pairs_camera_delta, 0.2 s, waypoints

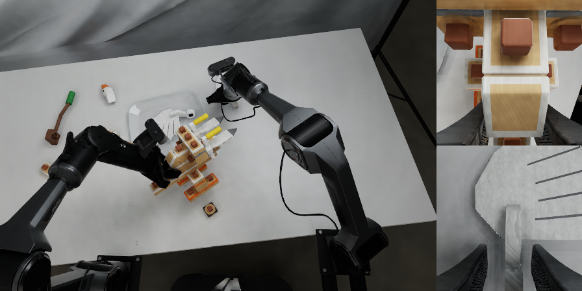R 41 -163 944, -1 2 100, 93 -37 2, 36. L -115 58 731, 61 28 74, 52 56 -65, 31. Camera 840, -6 -40 -92

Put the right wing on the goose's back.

R: position x=+1 y=-8 z=+3 rotation rx=+1.4 ry=-0.5 rz=+0.1 | L: position x=+0 y=+0 z=+0 rotation rx=-0.1 ry=+0.0 rz=+0.0 grip=-31
